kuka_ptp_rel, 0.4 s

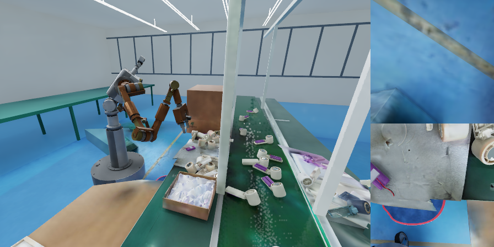R joints 138 -34 -35 -112 48 140 24, 572 -707 232, 24 -13 -96, -49 -87 0, 84. L joints 72 97 -94 -82 8 46 -17, 383 466 -339, 22 0 -98, 3 -100 0, 84. Base. Head 0 31. Camera 324 -1630 614, 24 91 -34, 97 -25 0

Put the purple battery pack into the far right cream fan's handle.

SET_base({forward 19.4, left -4.7, turn_left 1.76})
